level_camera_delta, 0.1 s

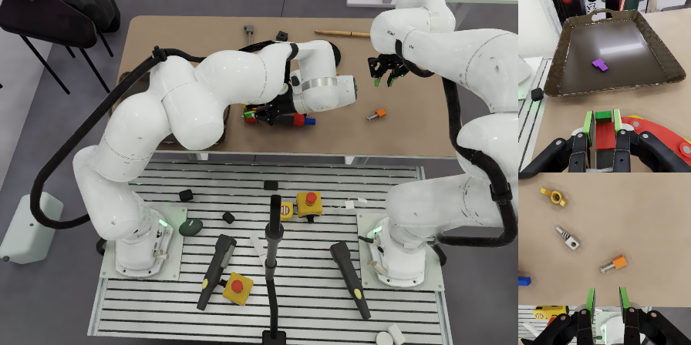R 374 922 714, 0 100 -8, 100 1 2, 35. L -41 1010 672, -89 45 9, 9 -2 100, 29. Camera 1073, -1 91 41, 100 1 0

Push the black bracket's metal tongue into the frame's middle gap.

R481500518501476501509 L484477492497499498501
